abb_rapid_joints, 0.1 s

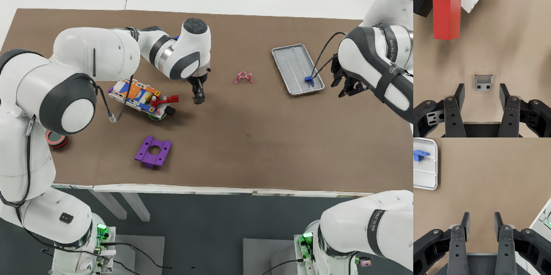R joints 15 -32 -11 -139 -6 107 74, 383 -384 247, 0 0 -100, -91 -41 0, 37. L joints -23 20 -19 -114 8 133 -148, 484 45 33, -1 0 -100, 97 26 -1, 52. Camera -181 9 1031, 44 0 -90, 3 -100 2
T_ROB_R: MoveAbsJ [14.6,-32.4,-10.6,-139.2,-5.6,107.3,74.3], vmax, fine, tool0;
T_ROB_R: g_MoveTo 36.8;
T_ROB_L: MoveAbsJ [-22.6,20.1,-18.8,-114.2,8.4,133.3,-147.8], vmax, fine, tool0;
T_ROB_L: g_MoveTo 52.1;

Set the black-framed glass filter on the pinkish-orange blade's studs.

T_ROB_R: g_MoveTo 37.1;
T_ROB_L: MoveAbsJ [-23.1,21.8,-18.2,-114.5,9.5,135.3,-148.4], vmax, fine, tool0;
T_ROB_L: g_MoveTo 51.6;
